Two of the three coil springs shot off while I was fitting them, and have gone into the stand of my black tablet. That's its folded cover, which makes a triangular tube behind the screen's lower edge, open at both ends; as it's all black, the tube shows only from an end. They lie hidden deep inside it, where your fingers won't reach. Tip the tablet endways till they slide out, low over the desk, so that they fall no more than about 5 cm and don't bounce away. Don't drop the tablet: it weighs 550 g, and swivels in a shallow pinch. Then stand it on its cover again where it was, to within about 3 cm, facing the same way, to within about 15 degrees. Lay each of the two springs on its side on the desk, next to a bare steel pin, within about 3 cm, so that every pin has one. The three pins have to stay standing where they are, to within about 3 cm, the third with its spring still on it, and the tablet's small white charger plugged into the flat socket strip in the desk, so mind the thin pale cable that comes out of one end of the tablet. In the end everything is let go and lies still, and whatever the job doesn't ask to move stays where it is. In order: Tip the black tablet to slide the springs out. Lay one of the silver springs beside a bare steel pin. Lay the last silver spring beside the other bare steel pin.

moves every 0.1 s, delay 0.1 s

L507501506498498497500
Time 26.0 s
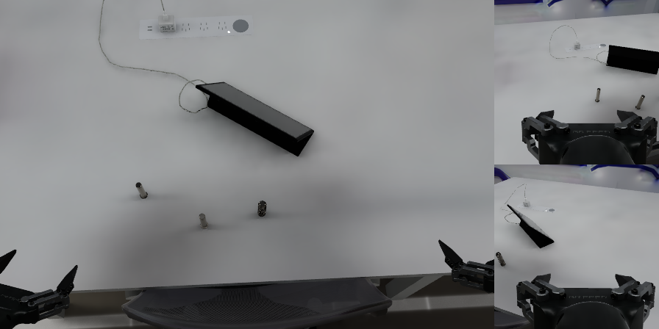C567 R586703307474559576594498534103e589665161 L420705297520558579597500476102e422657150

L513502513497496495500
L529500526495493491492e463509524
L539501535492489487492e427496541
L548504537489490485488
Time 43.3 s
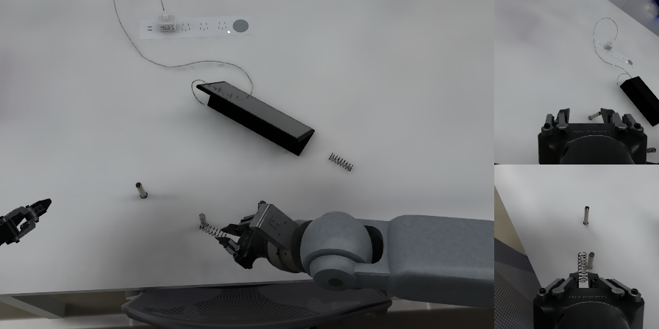C567 R486733311446579529547500588015e616658280 L416699315522571567586454521052e380565223

R498529501e490497512
R499520500e492491516
R500508502
R501503501
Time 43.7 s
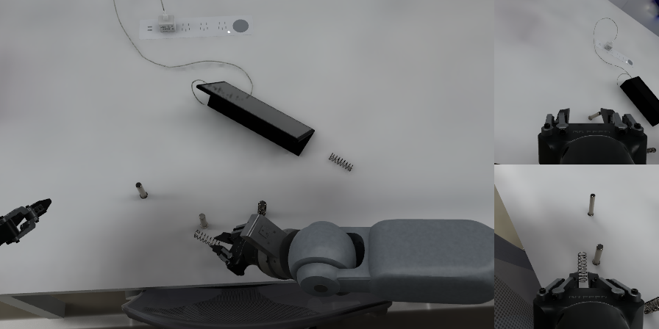C567 R484742311446580528547501588015e612659283 L416699315522571567586454521052e380565223

hold
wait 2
R497503502
R495507504
R494512506e489496513
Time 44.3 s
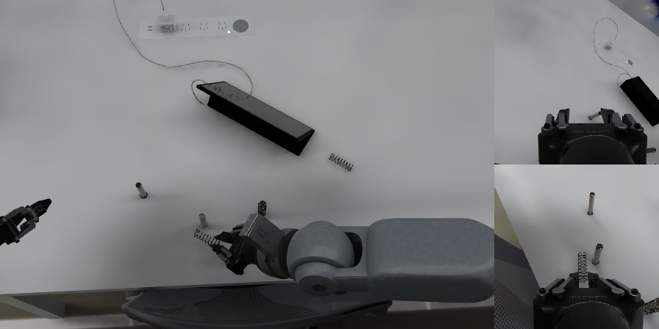C567 R483743312446580528547500588015e611659284 L416699315522571567586454521052e380565223

R493515506e487494515
R496511507
R498508504
R499504501500500500517
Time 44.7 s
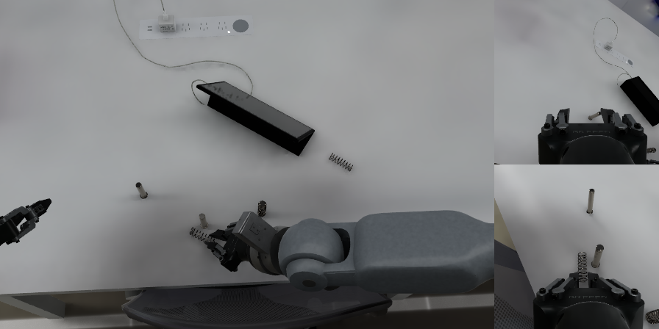C567 R480748314446580528547500588015e607658288 L416699315522571567586454521052e380565223

R500502500500500500517e497496505
R500501499500500500514e498495505
hold
hold
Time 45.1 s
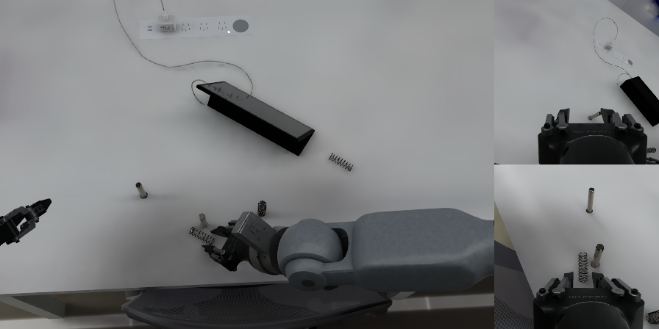C567 R480749314446579528547500588030e606657289 L416699315522571567586454521052e380565223

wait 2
R502491498
R505482497
R509463496
R512449495e519470502
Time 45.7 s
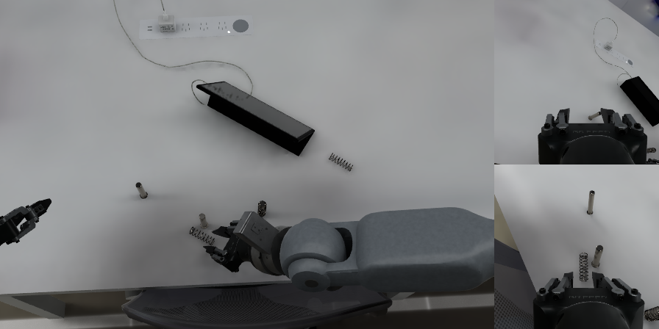C567 R482744313447580528547500588031e609654289 L416699315522571567586454521052e380565223

R525453504500500500500e527461498
R540465513500500498500
R553487523499502497500
R554498527499503498500
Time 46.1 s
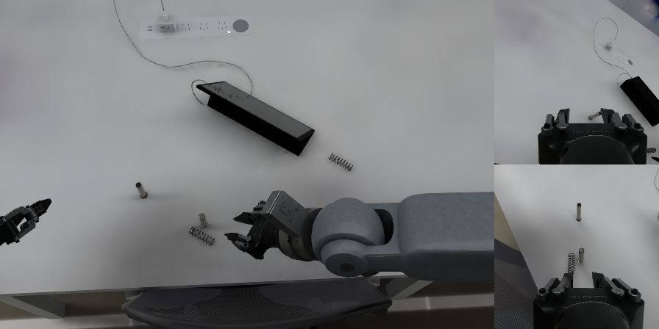C567 R494729316448581527547501588031e620641286 L416699315522571567586454521052e380565223

R558506531499504496500
R558507531499503496500e522473482
R558506532499503496505e518474483
R560506533499504496505
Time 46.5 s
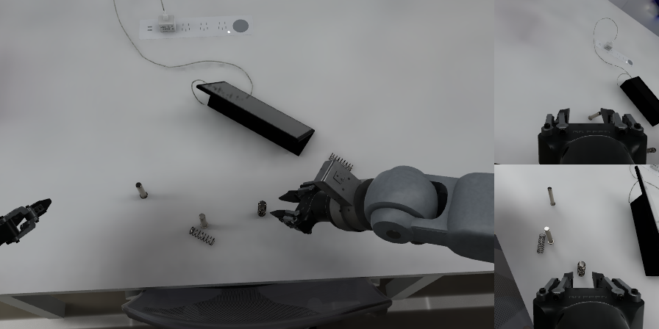C567 R516730327452584526550501587031e630631278 L416699315522571567586454521052e380565223

R558506532499504497500
R559507532499504497500
R556506531499503496500
R554505530499503496500
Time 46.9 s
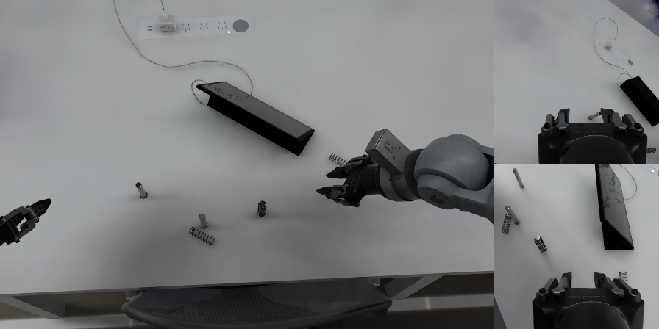C567 R538733339457586526553501585035e636625272 L416699315522571567586454521052e380565223

R544504525499503498500
R538504520499503498500
R526503513
R518501510
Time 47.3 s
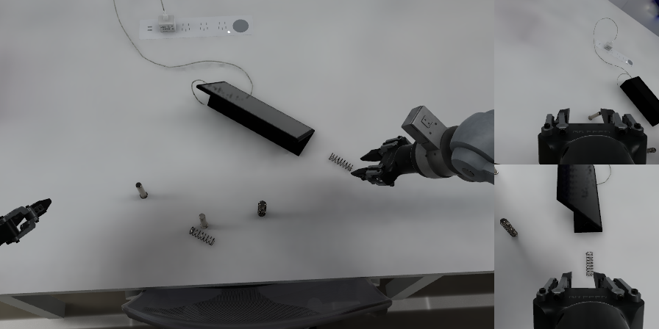C567 R554734347460588526555501583035e637623270 L416699315522571567586454521052e380565223

R509501504
R504500502
hold
hold
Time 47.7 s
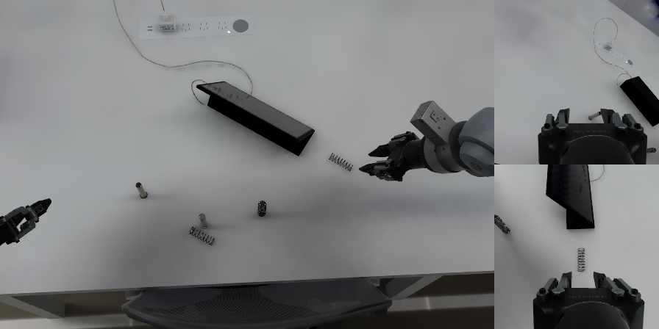C567 R557735349461588526556500583035e637623270 L416699315522571567586454521052e380565223

R498505502
R496510503
R491521504
R488528506
R488528505
